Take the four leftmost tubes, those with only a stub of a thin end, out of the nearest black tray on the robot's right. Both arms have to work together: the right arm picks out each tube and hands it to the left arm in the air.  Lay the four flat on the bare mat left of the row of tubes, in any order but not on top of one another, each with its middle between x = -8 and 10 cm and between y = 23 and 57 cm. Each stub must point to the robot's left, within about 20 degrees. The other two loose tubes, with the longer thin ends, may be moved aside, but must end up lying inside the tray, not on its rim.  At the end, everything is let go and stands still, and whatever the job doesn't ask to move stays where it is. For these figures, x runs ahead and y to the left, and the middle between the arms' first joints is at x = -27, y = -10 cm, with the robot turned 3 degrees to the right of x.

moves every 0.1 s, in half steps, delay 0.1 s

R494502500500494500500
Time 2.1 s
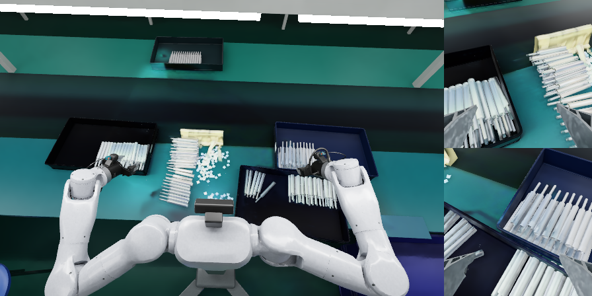C559 R598732367479581554594501535082e612680255 L399735375532560573592499460083e386708252

R490504503500488498500 L500502498498502502500
R480508507498474496500 L502502496498506502500
R470510508496462494500 L502502496496506502500
R461514510496454492500e515496553 L500504496496508504500
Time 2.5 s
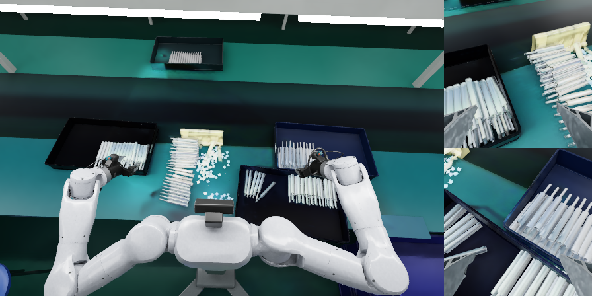C559 R595733367473583549588500548082e613680258 L400735374533561572591500458083e386707252

R455516513496448492500e516504563 L502506494494510506500
R453522511494446492500 L500508492492512506500
R451522513494444494500 L501508492493514508500
R449518515494444494500 L501508490493516510500
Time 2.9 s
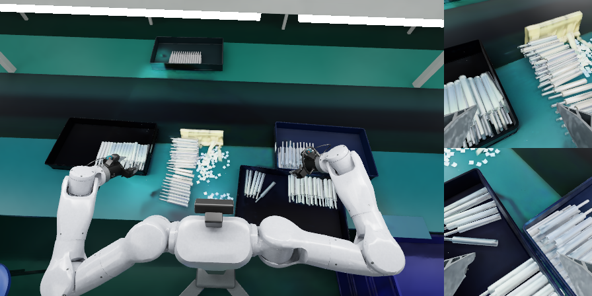C559 R587736369463586534563497578082e616682270 L400736373536566566587501451083e384705254

R447516517496446494500 L503508488491518509500e489496521
R445516517496444494500 L503508490489520509500e490500525
R445516517496444494500 L503506492491520511500
R443512520498444496500 L503508490491520511500
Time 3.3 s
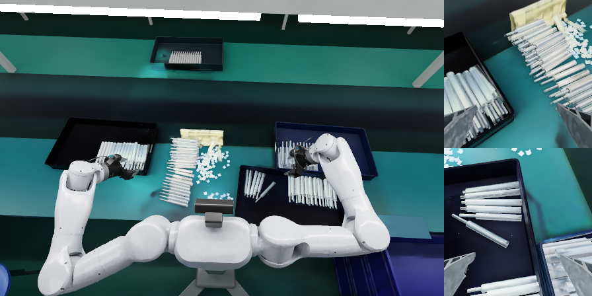C559 R578741370459590513527499596082e616690286 L401738370540573556579503439083e382703258

R445512517500444494500 L503510488491520511500
R449512517501444492500 L503510490491520511500e492500527
R453506519505444492500 L503508488489520511500e492502529
R455504521507444492500 L505506492491518509500
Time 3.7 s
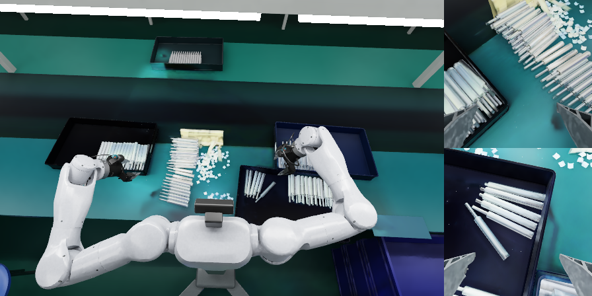C559 R568745372461592495486500599082e613691301 L402741367541580544569504428083e380700263

R453510517507444492500 L505508492491520509500
R451514515507444492500 L503508488491520511500
R453518515505444492500 L501508488491518511500
R453518515505444492500 L503508490491516509500
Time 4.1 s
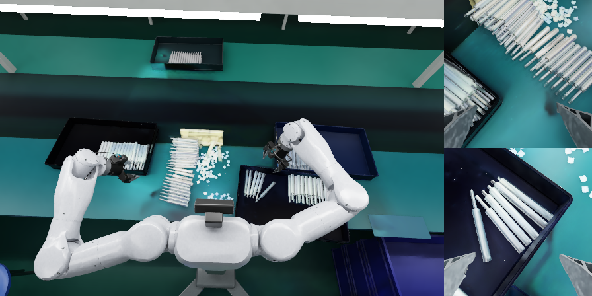C559 R559748375470594486448497585082e608687313 L403742364541585532558503418083e378698268

R453518515507444490500 L503508492493516508500
R453518513505444490500 L501506492494514506500
R453520511505444492500e453472553 L502506494494512506500
R459516513505450492500e457470545 L502504496494510506500
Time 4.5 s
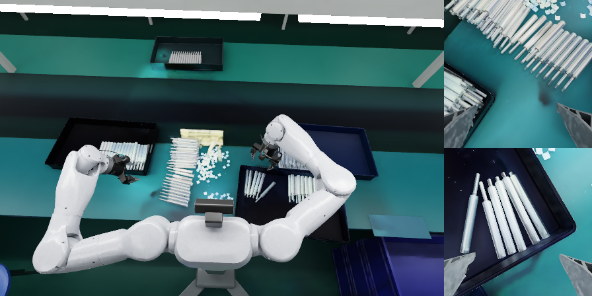C559 R550752377483597480418497557082e600684324 L403744362539589523549501413083e377696271

R465512512505456492500 L502502496496508504500e499504514
R473508510504470496500 L500502498e500508508
R480508505502482498500 L502500500498504500500
R492504502502492498500e487476509
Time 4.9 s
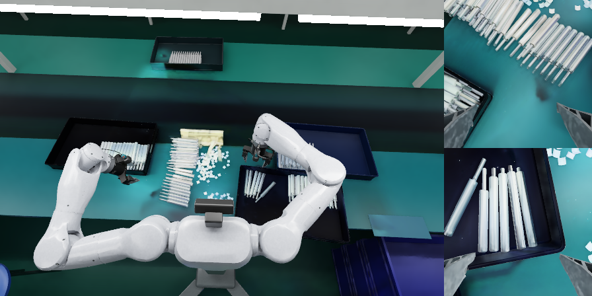C559 R544755379493598480406500533082e594680331 L404744361538590519544500410083e377696273

R496502500e490476505
R502496502
hold
hold
